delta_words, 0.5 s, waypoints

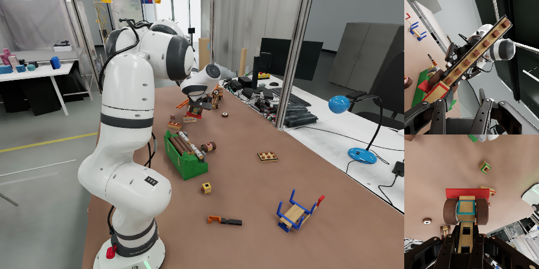R -30 467 1093, -22 69 69, -96 -26 -4, 32. L -58 440 1170, -8 -10 -99, -46 -88 13, 53. Camera 716, 0 53 85, 100 0 0

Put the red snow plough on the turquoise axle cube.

R right 5 down 11 away 8 tipaway 1 cw 11 tipleft 16 close 32 L right 0 tipaway 0 close 1
